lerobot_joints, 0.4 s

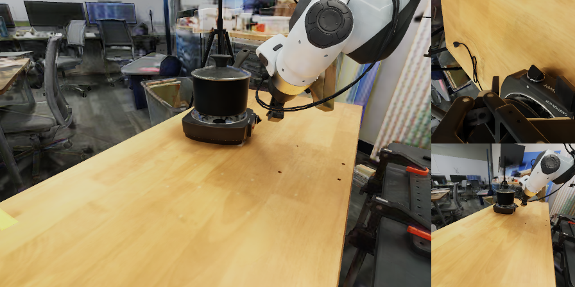R joints -23 17 32 -143 -104 127 70, 512 -55 115, 47 -64 -61, -23 58 -78, 66. Camera 245 587 331, 52 -73 -45, -81 -59 1
{"j1.pos": -23.3, "j2.pos": 17.5, "j3.pos": 31.6, "j4.pos": -143.0, "j5.pos": -103.8, "j6.pos": 127.1, "j7.pos": 69.8, "grip.pos": 75}

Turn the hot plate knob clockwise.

{"j1.pos": -20.9, "j2.pos": 24.2, "j3.pos": 31.2, "j4.pos": -141.4, "j5.pos": -108.6, "j6.pos": 120.4, "j7.pos": 75.3, "grip.pos": 80}
